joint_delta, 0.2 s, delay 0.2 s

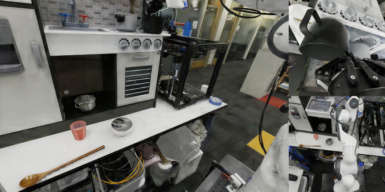R joints 11 9 -15 -72 8 125 -16, 744 -7 605, 70 4 -71, -14 99 -8, 5. Camera 91 537 585, 66 -58 -48, -63 -77 8

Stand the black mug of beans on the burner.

R502503497506499493499529
